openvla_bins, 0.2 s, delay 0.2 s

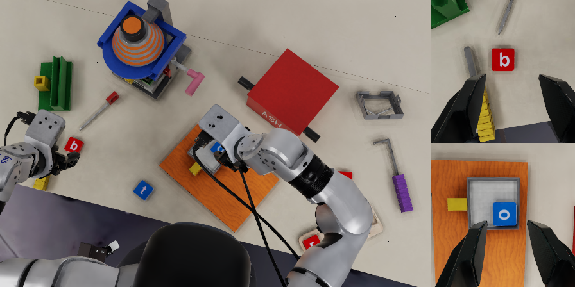R 19 6 857, -33 -6 94, 64 -75 18, 39. L -295 14 872, 19 -16 97, 92 38 -12, 52. Camera 911, 0 -23 -97

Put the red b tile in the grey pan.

128 128 128 128 128 128 121 128 127 133 128 129 128 163
